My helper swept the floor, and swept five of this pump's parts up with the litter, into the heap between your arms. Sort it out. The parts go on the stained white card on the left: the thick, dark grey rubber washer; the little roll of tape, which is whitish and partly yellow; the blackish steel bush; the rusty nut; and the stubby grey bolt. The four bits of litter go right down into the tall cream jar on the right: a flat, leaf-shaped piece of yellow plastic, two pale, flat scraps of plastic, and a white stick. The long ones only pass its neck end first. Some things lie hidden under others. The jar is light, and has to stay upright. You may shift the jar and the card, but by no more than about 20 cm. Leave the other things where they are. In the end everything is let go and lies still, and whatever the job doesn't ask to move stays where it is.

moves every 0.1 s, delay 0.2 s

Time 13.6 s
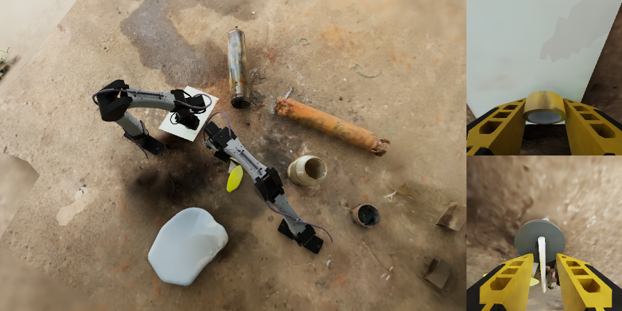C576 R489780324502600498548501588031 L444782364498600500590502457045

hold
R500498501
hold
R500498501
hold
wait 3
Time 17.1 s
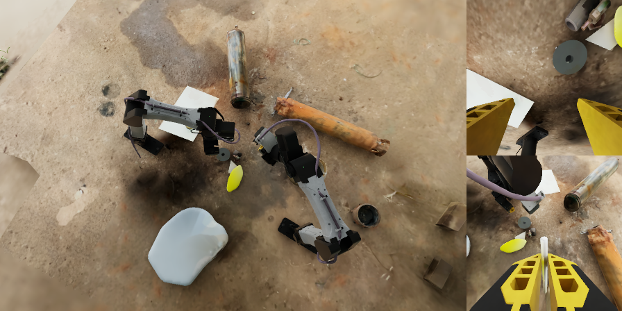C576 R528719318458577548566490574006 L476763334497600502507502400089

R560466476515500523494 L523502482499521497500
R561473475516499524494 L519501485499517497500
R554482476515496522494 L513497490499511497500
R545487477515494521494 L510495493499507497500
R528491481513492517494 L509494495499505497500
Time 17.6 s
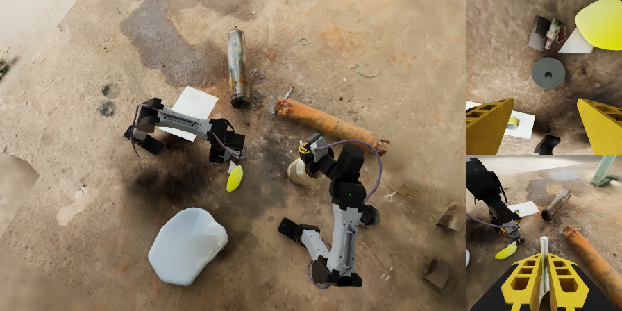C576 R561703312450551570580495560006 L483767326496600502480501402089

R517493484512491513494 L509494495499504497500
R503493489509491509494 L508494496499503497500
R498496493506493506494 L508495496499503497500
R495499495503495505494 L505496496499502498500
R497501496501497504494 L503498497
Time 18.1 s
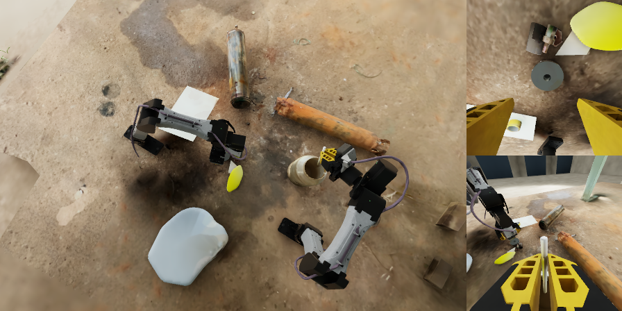C576 R574700307442532575579499562006 L485766325498600502477502403089

R498502497500498504494 L501499498
R499502497500499503494
R499502498
hold
hold
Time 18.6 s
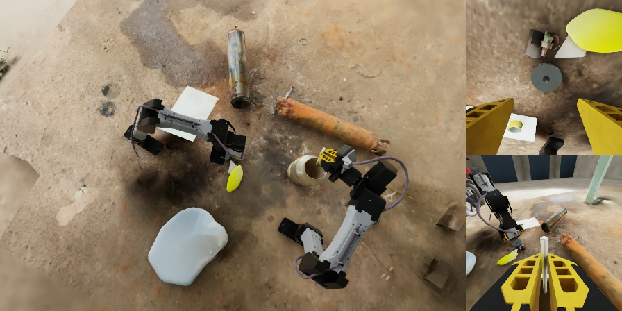C576 R574701306439530574577501564006 L485766325499600502475502403089

hold
hold
R502513497 L500514499
R505527494 L500528498
R507540492 L497539499
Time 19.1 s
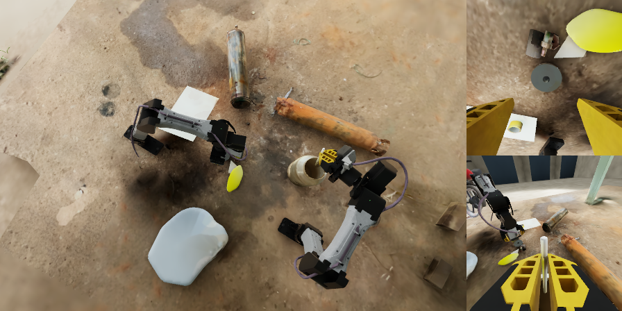C576 R573701306439529573577502564006 L486766325499600502475502403089

R507543492 L489544501501500505500
R506543491503498498494 L489537502500499505500
R506541491504498497494 L490530502500499504500
R505533493505498496494 L494522501
R504527495504498496494 L495519501
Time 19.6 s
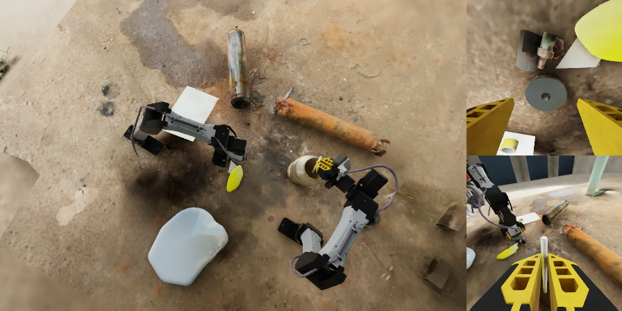C576 R576719302439530573578506562006 L487778324501600502475502403089

R503519497504498497494 L494514501
R502515499503498498494 L494510501
R502509500502498498494 L493508501
R501504501 L493507501
L493507501
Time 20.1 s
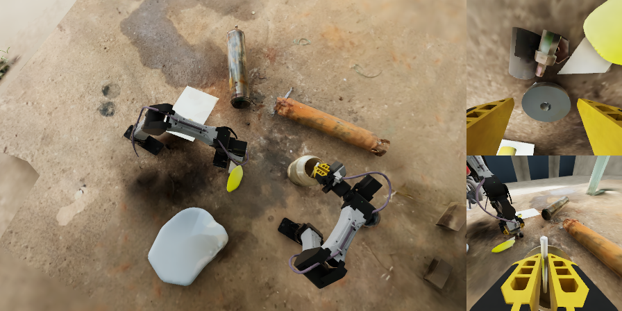C576 R578729300439529574578503563006 L488781324500600502475502403089

L493507501
L494506501
L496504500
L498502500
hold
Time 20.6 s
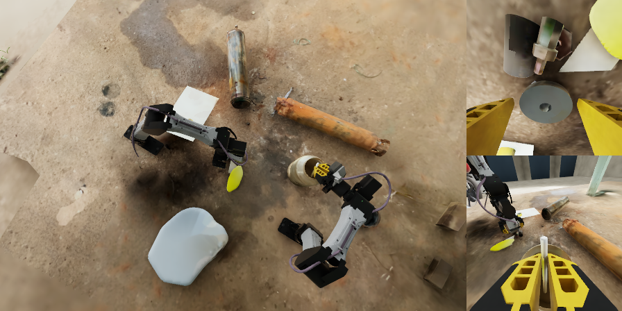C576 R578730300439530573577501564006 L486783324499600502475502403089

hold
hold
hold
R500499500501500500540 L500500500500500500460
R500499500501500500540 L500500500500500500460
R500499500500500500540 L500500500500500500460
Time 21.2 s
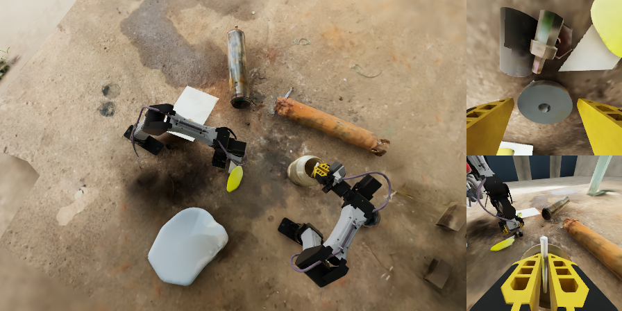C576 R578730300439529573577501564020 L486783324498600501475501403068

R500499500500500500536 L500500500500500500460
R500499500500500500528 L500500500500500500460
R500499500500500500510 L500500500500500500460
hold
hold
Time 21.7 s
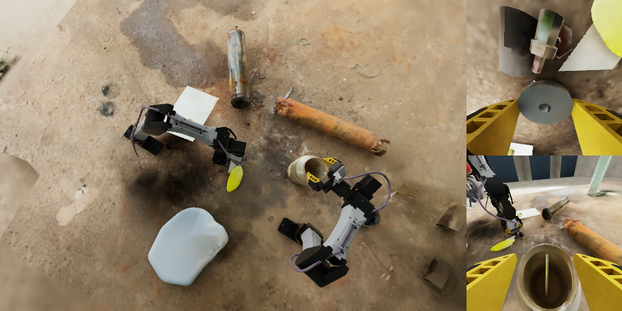C576 R578730300438529573577502564080 L486783324498600501475501403067

hold
R499482500
R498465500
R477461502493507496500 L505488499
R454468501483514494500 L509477498
R435490497469524498500 L508455505
R439513499459536501500 L506437512499500496490
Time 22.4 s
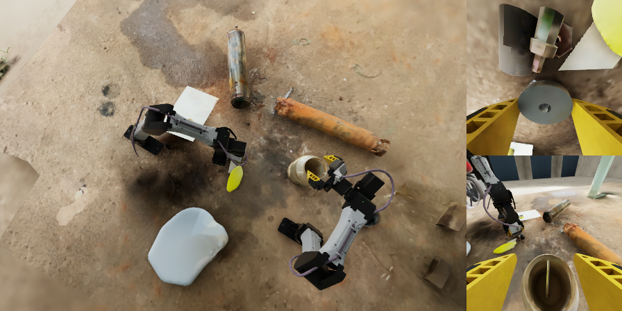C576 R572721300438532572575498566080 L485783324496600502475501403067

R453533506456546498500 L493444535499501494490
R463542512458553493500 L486450559499501491490
R468549513462554489500 L474462575500502492490
R472550516468554488500 L466477579500504495490
R474549516474551488500 L463487577501506496490
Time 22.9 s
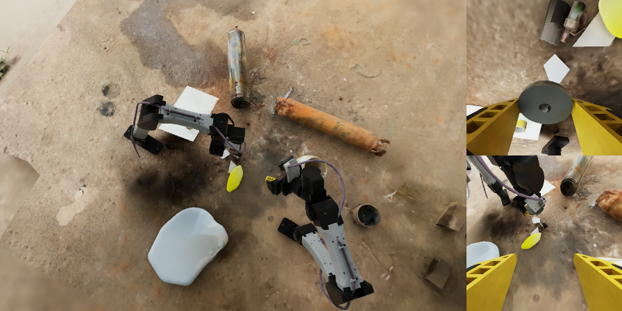C576 R535728293452571552585521549080 L481769336494600501478500402067

R466544514478546491500 L463488576501507496490
R458543511478542493500 L464487576501508495490
R452544508477539494500 L465486576502508495490
R450537506479534495500 L468497568502509495490
R448531504481530497500 L471506559503509496490
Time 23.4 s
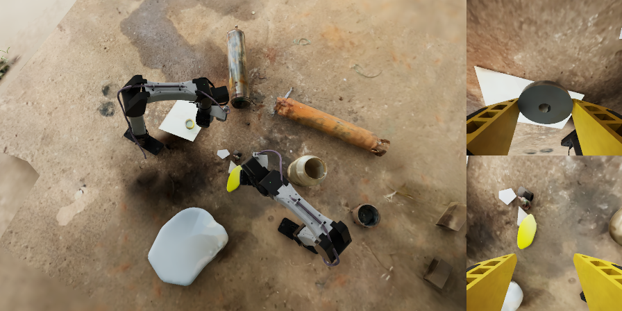C576 R518754294491597523599510495080 L465768369494600498482497402067

R456520502486524499500 L480513537502509497490
R464513502491518500500 L489515520502508498490
R479505501496512501500 L495509508502507499490
R488501502500507501500 L496503503501505500490
R495499502502504500500 L497499503501503501490
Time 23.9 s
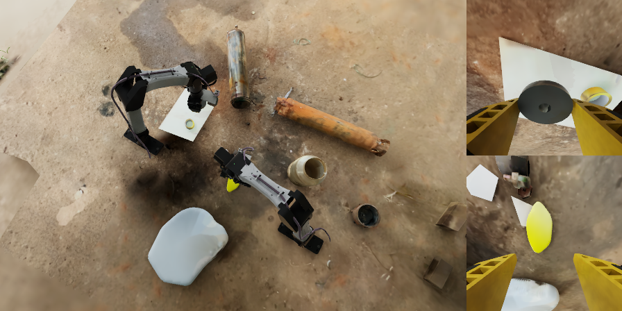C576 R501766294500600497593499463080 L457774387499600499477499403067

R496499503502502499500 L498498504
R497499504502502499500 L498498504
R497500504503501499500 L498498504
R499501503502501498500 L498498504
R500501502 L499498504
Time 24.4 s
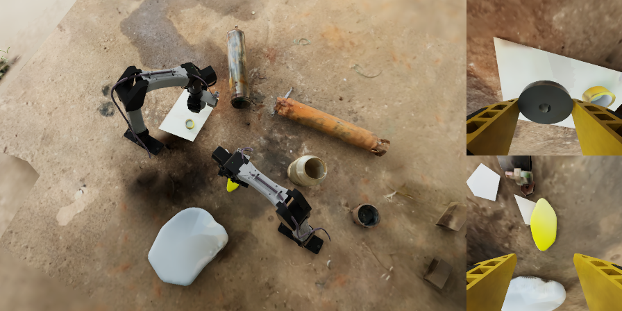C576 R500766294499600496592500460080 L456774387498600499475499403067

R501501503 L499498503
R502500503 L500498502
R502500502 L501498502
L501498501
L502498501
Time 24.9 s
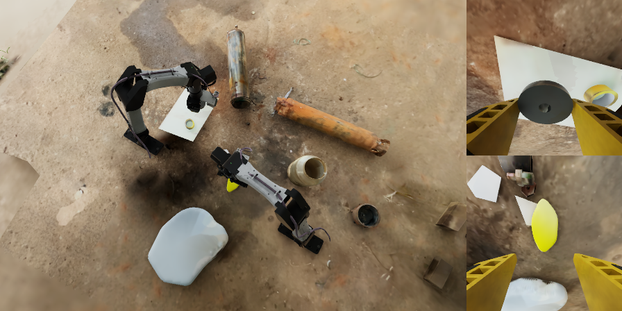C576 R499766295500600498591499459080 L456774388498600500475499403067

L502498501
L502498501
L502498501
L502498501
L502498501
L501498501
L501499500
hold
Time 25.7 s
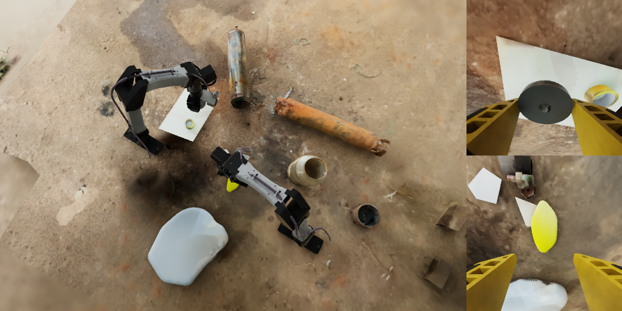C576 R499766295501600498591499459081 L456774388498600500475500403067

hold
R501515498 L500509500
R502530496 L500518500
R505542493 L498524499
R509545489497499497500 L492530495498500503490
R507538491498499497500 L490527493497500504490
R507531492498499497500 L490523493497500503490
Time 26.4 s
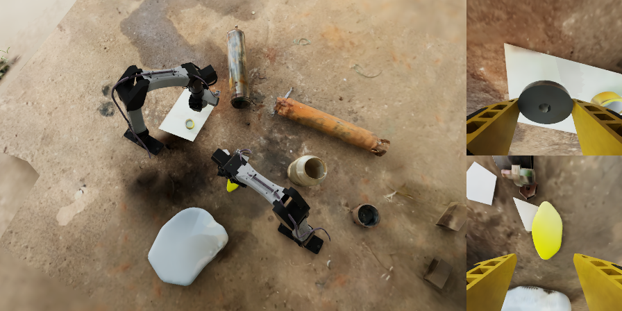C576 R499774295499600500591501459081 L459776390502600502475503403067

R505524495 L491517494498500503490
R504520497 L491513494498500503490
R504515496 L491511495498500503490
R505511495 L492511495498500503490
R506508495 L492511494498500503490
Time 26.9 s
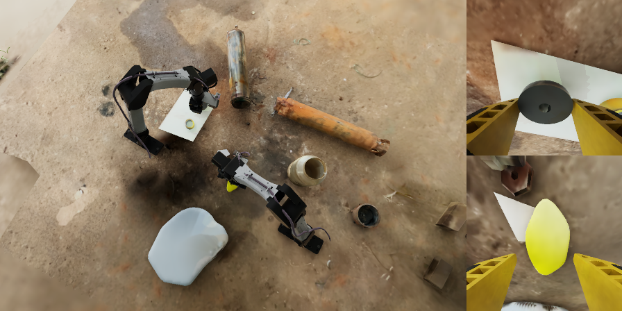C576 R498783295500600499591500459081 L458780389501600502474502403067

R506507495 L492511495498500503490
R506507495 L493508495498500502490
R504505496 L496504497
R502503498 L498502499
hold
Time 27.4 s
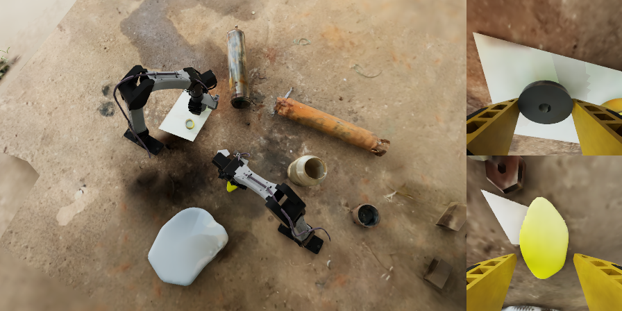C576 R499785294501600498591498459081 L456783388499600500474500403067

hold
hold
hold
hold
R500499500500500500460 L501499500500500500522
R500499500500500500460 L501499500500500500522
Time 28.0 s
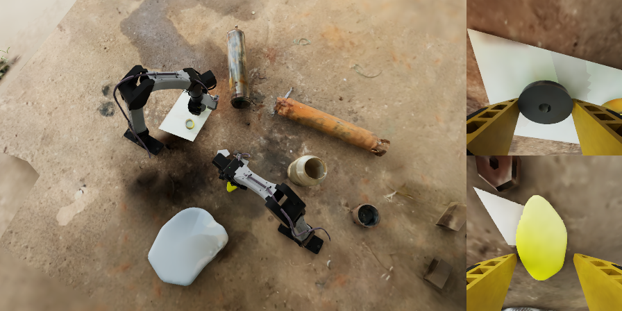C576 R500785294501600498591498460081 L456783388498600500475500403067

R500499500500500500460 L501499500500500500518
R500500500500500500460
R500500500500500500460
R500500500500500500460
L504491502
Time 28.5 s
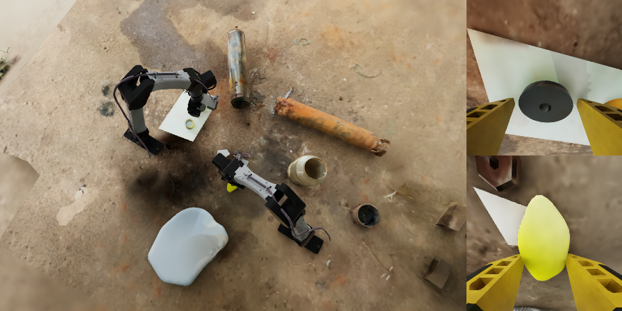C576 R500785294501600498591498460057 L456783388498600500475500403088

L507482504
R497488503 L510469506501495499500
R493477506 L512461506502491498500
R494454508 L516454495502480498500
R495437511503500504490 L523447485503472497500
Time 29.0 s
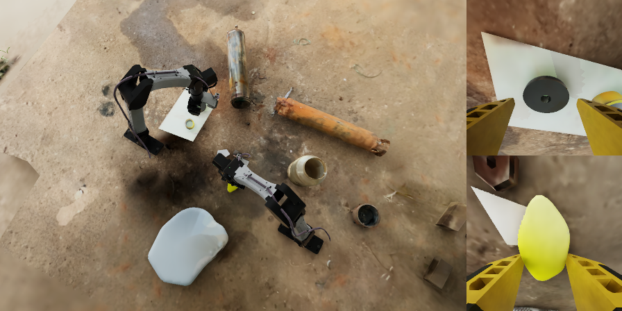C576 R500784293503600497591496460057 L456778388496600499476498403088

R512427511513496503490 L534455470504467495500
R524416515525492504490 L542465459505466494500
R541412516534489503490 L542476451504465495500
R557420512536488499490 L541482449503465496500
R564430511536488495490 L541488449502464498500
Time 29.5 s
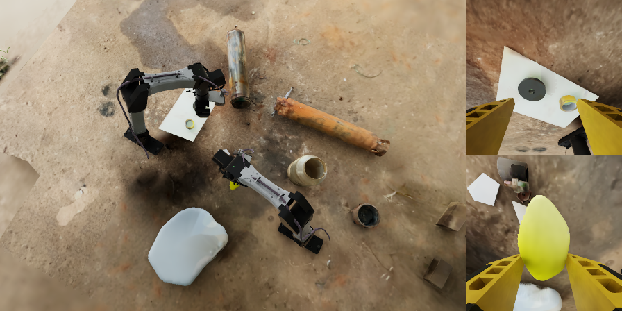C576 R504762295502600508593501464057 L466765378496600499505500400088

R565434513536488493490 L540494449501464499500
R568434513537488492490 L540498448500464500500
R570434513537488491490 L539496448500465499500
R575440511537488490490 L540496447500465499500
R579447509537487488490 L539496447500465499500
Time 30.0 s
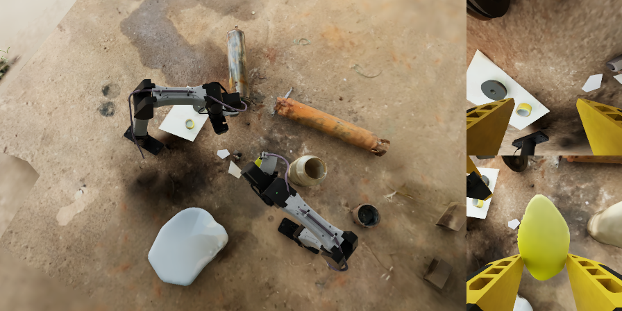C576 R527734297497584553598514483057 L482762357498600501540502408088

R583461505535486486490 L539500448500465499500
R581471502533484484490 L538504449500466499500
R567486499528480484490 L532509456500470499500
R549496499524476484490 L527512462500473499500
R521501499517473488490 L518510472500478500500
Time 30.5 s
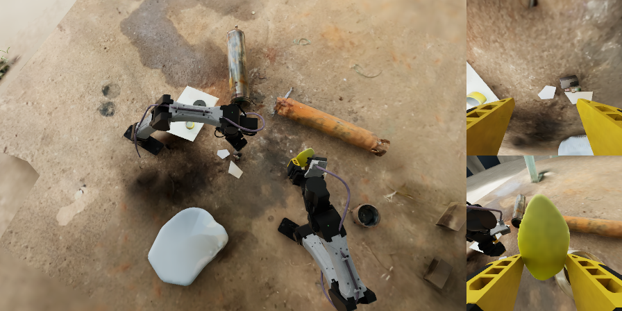C576 R566713302502543590599513492057 L498763336498600501570502429088

R502503498512472492490 L514507479500483500500
R486497497509475496490 L508503487500489499500
R482494496506481498490 L505501491500493499500
R483496497503487499490 L502499493500496499500
R489496498503492500490 L502499494
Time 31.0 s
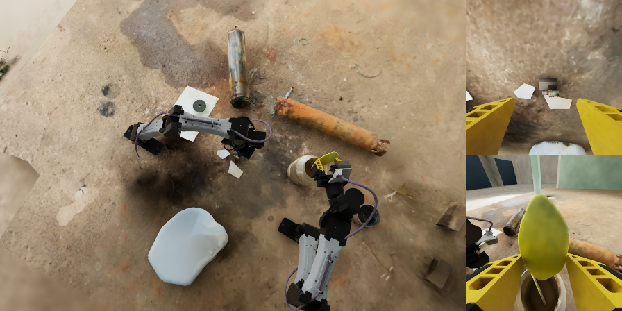C576 R582713303493525597600501507057 L504767328497600501584503446088

R493496498502495500490 L502500494
R495497498502496500490 L501500494
R496497498501497500490 L501500495
R498497498 L501500497
R499497499
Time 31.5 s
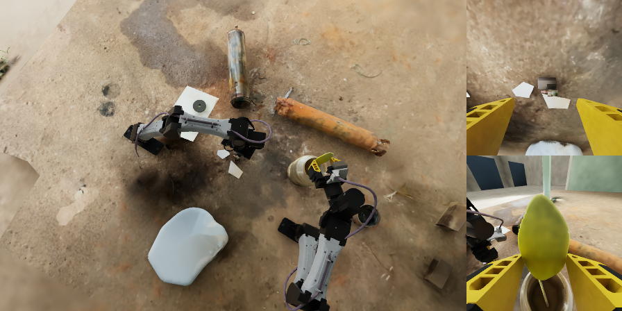C576 R579713303485523596599500516057 L504766327498600501585503448088

R500498499
R500498499
hold
hold
hold
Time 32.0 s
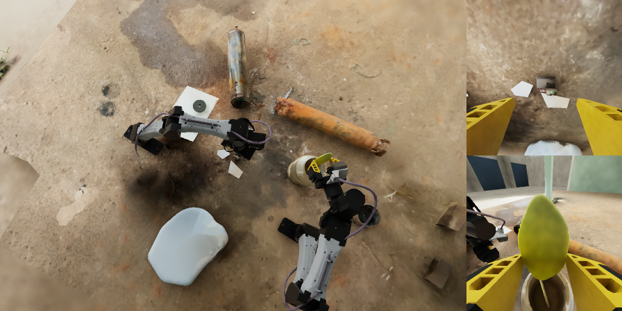C576 R578712302483522596598500517057 L504766327498600501586502448088

hold
hold
R502515498 L499513499500501500475
R502532496 L497527498500501500475
R501545495 L492536498500501502488
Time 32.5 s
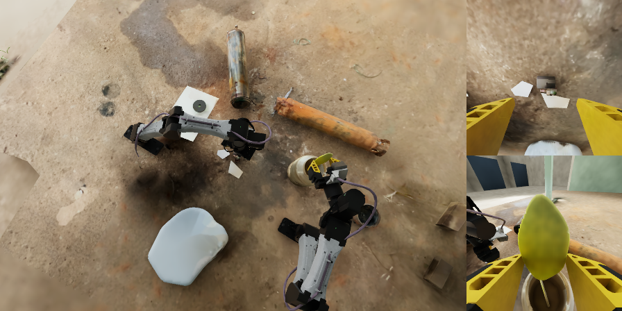C576 R578713302483522596598500517057 L505767327499600501586502448081

R499546495 L489531499500500503500
R499534496 L493520499
R499525497 L494514499
R499515498 L496510499
R498509499 L498508499
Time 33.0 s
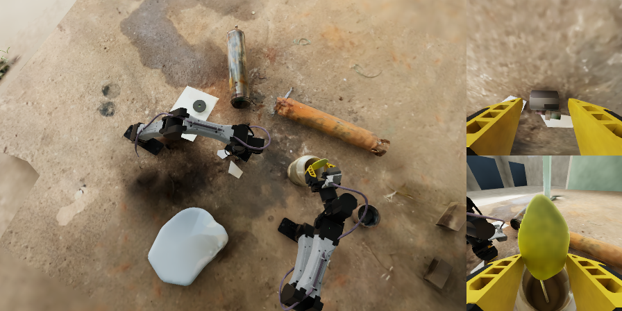C576 R579726300485522596599500516057 L504781326498600501585502448063

R498506499 L498506499
R498505500 L497506499
R498505500 L496506499
R498505500 L496506499
R498505500 L496505499
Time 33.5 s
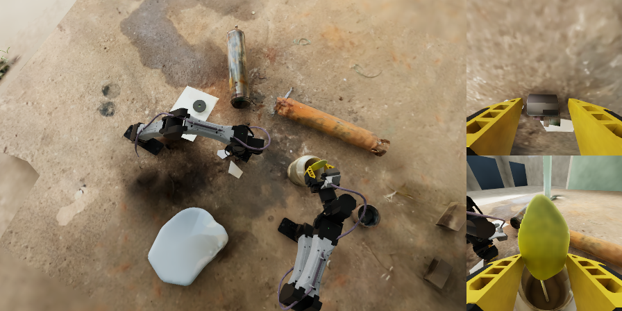C576 R579728300484522596599500516057 L505782326499600501585501448063

R499502500 L495506499
L496504500
L497503500
hold
hold
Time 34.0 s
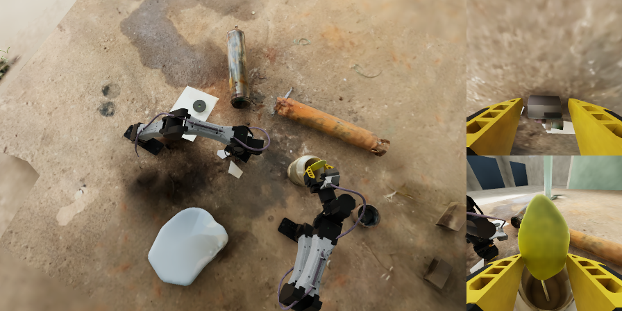C576 R579729300484523596599500517057 L504783326498600501585503448063

hold
hold
R500500500500500500517 L500499500500500500460
R500500500500500500517 L500499500500500500460
R500500500500500500515 L500499500500500500460
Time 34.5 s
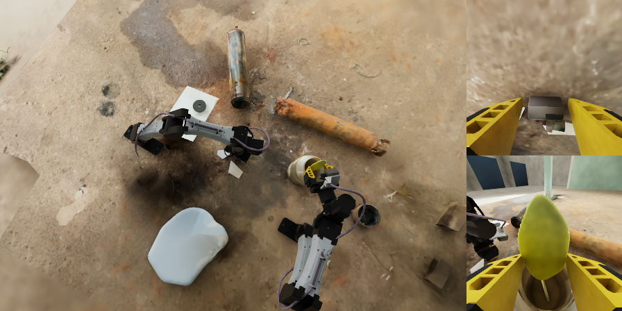C576 R579729300483523596599500517057 L504784326497600501585503448052

L500499500500500500461
L500499500500500500461
L500499500500500500461
R499483500
R498466501
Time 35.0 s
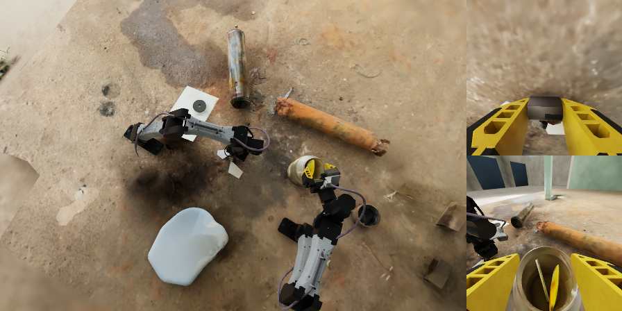C576 R579729300483523596599500517072 L504784326497600501585503448040

R476458509495497495500 L505487499
R453457517490493490500 L510476499
R440478522484493486500 L507455503500500497490
R445494526482498483500 L501439508499501494490
R450510527481501482500 L478446526499501494490
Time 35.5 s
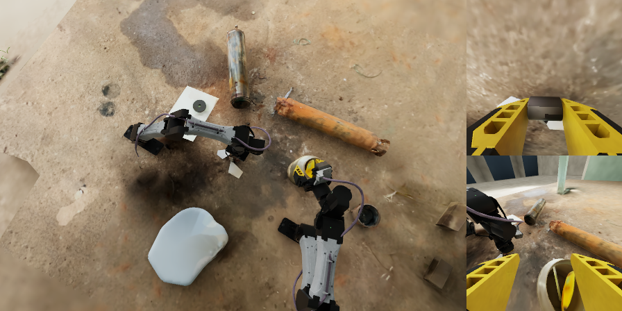C576 R563721302469535589595501532072 L503780326494600501585506448040

R452516528482501482500 L463448539499501491490
R453522527483500483500 L448456555499500492490
R450525526484498484500 L442468561500501493490
R448527525484497486500 L439481559500502495490
R445531524484495487500 L437487556500504497490
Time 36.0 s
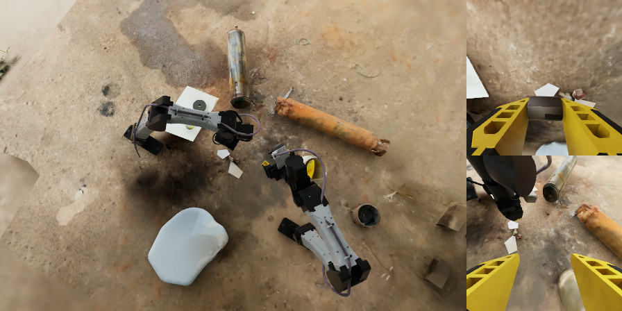C576 R536734311469570564587492549072 L488768338494600500586505450040

R443533524483494488500 L439487556501505496490
R441533523483493488500 L440487556501505495490
R438533524483492489500 L440488556501506495490
R436534523483491489500 L439491555501507495490
R438529522485491491500 L447502549502507495490
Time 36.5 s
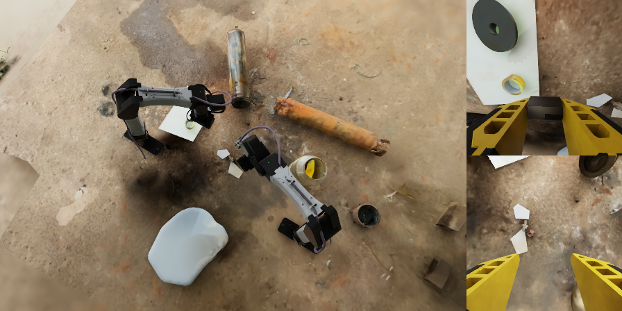C576 R510755319482593532576493564072 L458766364493600498588505453040

R441526520486491493500 L453511543502508496490
R452516515490493496500 L470517527502509497490
R461510513494494499500 L483518515502508498490
R476503507498496501500 L494508507502507497490
R485499505501497502500 L497500505502504498490
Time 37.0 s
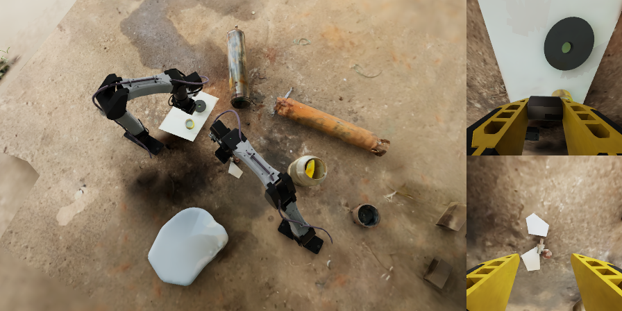C576 R492767325494599509569498572072 L441772379495600497587503452040

R493497501 L499497505502502498490
R495498500 L500496505503502498490
R495501499 L500496505502501498490
R496502499 L499496504502501498490
R496502499 L499496504502501498490
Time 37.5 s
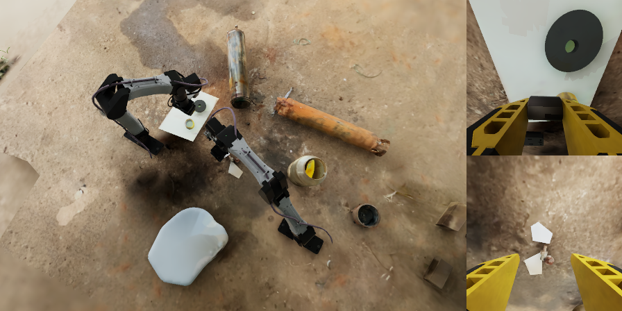C576 R488766327492599508568499574072 L440774379496600497585502448040

R498501499 L500496503
L500496503
L500498502
hold
hold
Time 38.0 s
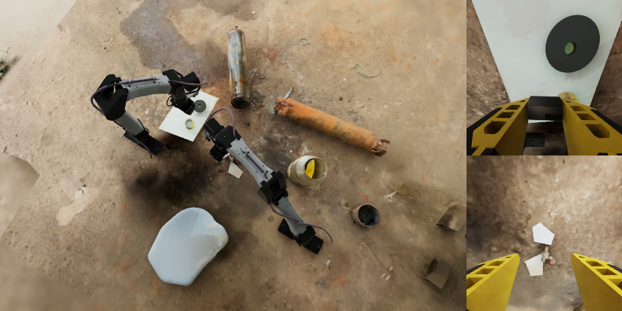C576 R487767327492599508567499574072 L440773380498600499585501447040

hold
R500514499498499498500 L500509501
R500529497496498496500 L500518501
R500540497494497494500 L497523499
R501547496492496492500 L495524497499499503490
R501540497494497494500 L495522497498499504490
R498527500498498498500 L495520497498499504490
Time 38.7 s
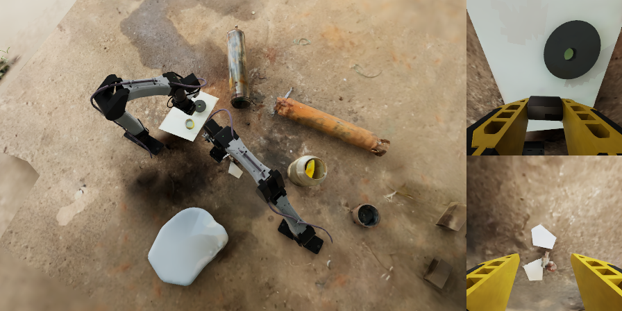C576 R487774327496600504565500576072 L441777381501600501585500447040

R496514503 L496514497498499504490
R498513501 L496510497498499504490
R500510500 L497508498498499504490
R500509500 L497508497498499503490
R499504501 L497508498498499503490
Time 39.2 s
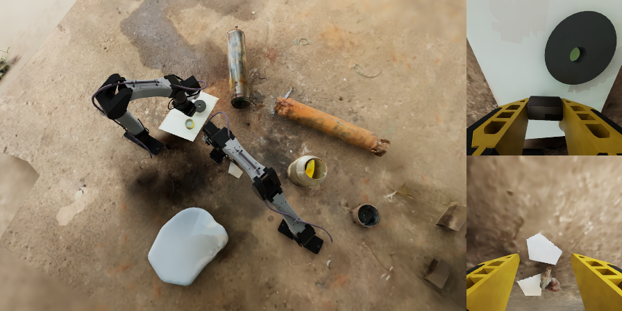C576 R486784327499600501564500577072 L441780381501600501585500447040

R499502501 L498506498498499502490
R499503501 L498504499
R500503500 L499502499
R500502500
R500502500
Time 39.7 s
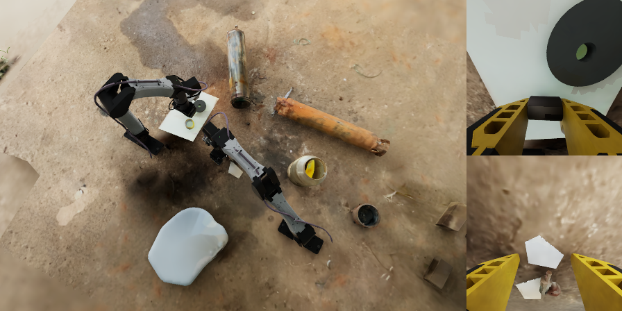C576 R486785327499600500564500577072 L440782380498600500585501447040

R500502500
R500502500
R500502499
R500502499
R501502499
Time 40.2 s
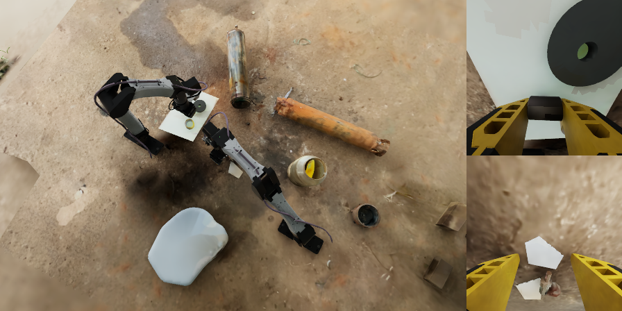C576 R486785327499600501564500577072 L440782380498600500585501447040

R501501499500500500460 L500500500500500500521
R501500499500500500460 L500500500500500500521
R501500498499500499460 L500500500500500500519
R501500498499500499460
R500500499500500500460 L503492502
R500500500500500500460 L507483504
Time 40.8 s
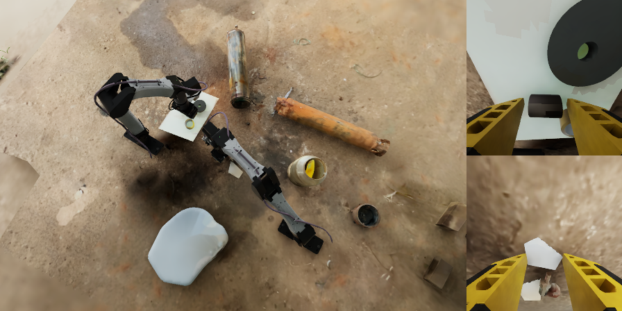C576 R486785327499600501564500577049 L440783380498600500585501447060

R498490502502500502490 L509470505501502499500
R494479506505500504490 L513461507502504498500
R499457504508500507490 L519452498502509497500
R502435503511500510490 L527445490503513495500
R521417496515501515490 L540453476504516494500
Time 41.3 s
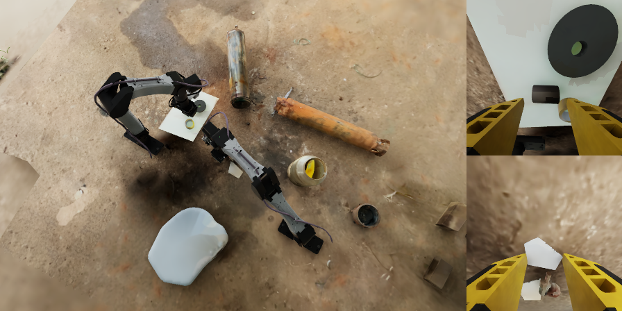C576 R485785328498600502564500577049 L440775380493600496585504447060

R536406494519502519490 L548465466504516493500
R556413485518502519490 L549478458503514495500
R568426485516503518490 L547487457501510498500
R572441482514502517490 L546492456500509500500
R570448480514501517490 L546493455500508499500
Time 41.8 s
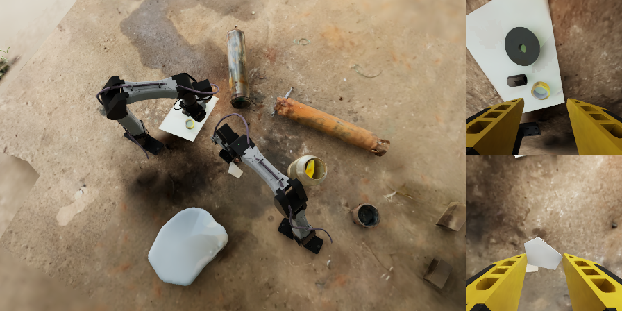C576 R496760324479596521565497576049 L455763368498600500572501431060

R567448478515500517490 L547492454501509498500
R565445477515499518490 L547491454501509498500
R564447476516499518490 L547492454500509499500
R563450476517498519490 L547492454500509499500
R564457474517497519490 L547493453500509499500
